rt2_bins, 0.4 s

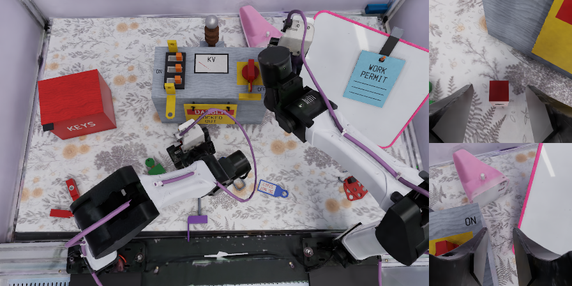R 447 -150 237, 91 -24 -34, -25 -97 1, 29. L 296 100 60, 81 47 -36, 50 -87 -1, 56. Camera 22 27 893, 31 -1 -95, -3 -100 0

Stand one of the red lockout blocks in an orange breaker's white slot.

0 128 128 128 128 128 128 169 128 128 128 128 128 128 235
